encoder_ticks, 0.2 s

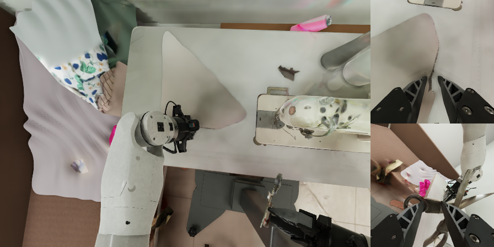R joints -36 -56 -5 -132 1 34 10, 206 182 154, 16 88 -46, 70 22 68, 37. L joints 16 -20 9 -65 -30 -6 -63, 417 408 18, 10 -41 -91, -98 -20 -1, 24. Camera 380 379 599, 9 9 -99, 7 -99 -9
1634,1408,1995,546,2056,2429,2157,37,2234,1818,2156,1313,1704,1978,1331,24

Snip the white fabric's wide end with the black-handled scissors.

1713,1411,1924,526,1949,2461,2198,0,2203,1847,2148,1301,1710,1982,1289,25
